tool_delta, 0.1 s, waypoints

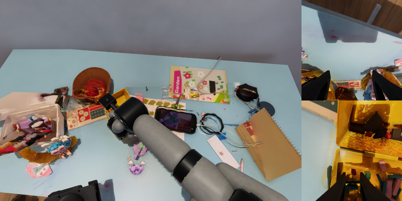R -93 579 222, -24 94 24, 71 0 71, 20. L -166 497 6, -9 94 33, -96 0 -27, 58. Camera 597, 1 87 49, 100 -1 0

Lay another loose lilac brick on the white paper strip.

R502498499500502499501 L500499500500499501501
